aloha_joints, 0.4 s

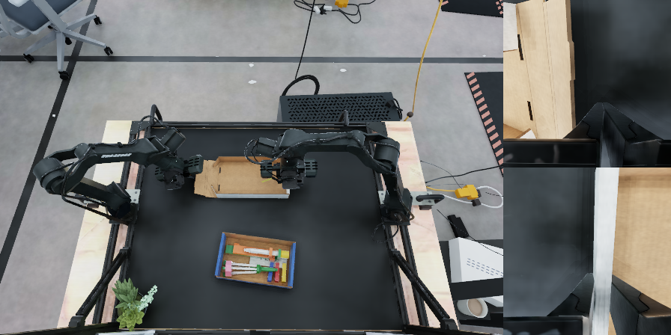R joints -20 121 87 -61 1 -110, 133 -106 31, -1 -7 -100, 0 100 -7, 9. L joints 45 78 29 -20 19 132, 139 238 23, 0 -46 -89, 1 89 -46, 0. Camera -294 19 1025, 42 0 -91, 1 -100 0
[0.783, 1.369, 0.505, -0.346, 0.332, 2.302, 0.00, -0.341, 2.107, 1.524, -1.060, 0.016, -1.914, 0.11]

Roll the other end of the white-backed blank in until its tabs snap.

[0.721, 1.410, 0.556, -0.319, 0.335, 2.232, 0.00, -0.341, 2.107, 1.524, -1.061, 0.017, -1.914, 0.00]
